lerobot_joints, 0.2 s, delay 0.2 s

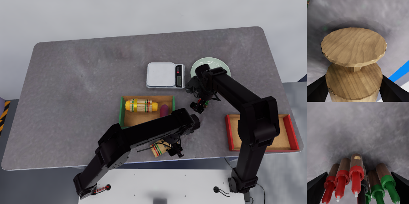R joints 15 115 83 -56 1 -34, 362 -211 33, 0 0 -100, 76 -65 0, 82. L joints -63 131 104 -80 -2 -2, 168 -21 32, -13 26 -96, -88 -47 0, 57. Camera 0 -14 878, 41 4 -91, -2 -100 -5
{"right_j1.pos": 15.5, "right_j2.pos": 115.0, "right_j3.pos": 82.5, "right_j4.pos": -56.1, "right_j5.pos": 0.9, "right_j6.pos": -34.5, "right_grip.pos": 93, "left_j1.pos": -63.2, "left_j2.pos": 130.6, "left_j3.pos": 104.5, "left_j4.pos": -80.5, "left_j5.pos": -1.6, "left_j6.pos": -2.0, "left_grip.pos": 65}

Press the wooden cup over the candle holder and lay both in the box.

{"right_j1.pos": 15.4, "right_j2.pos": 115.0, "right_j3.pos": 82.2, "right_j4.pos": -55.9, "right_j5.pos": 1.1, "right_j6.pos": -34.5, "right_grip.pos": 81, "left_j1.pos": -63.2, "left_j2.pos": 130.6, "left_j3.pos": 104.5, "left_j4.pos": -80.5, "left_j5.pos": -1.6, "left_j6.pos": -2.0, "left_grip.pos": 53}
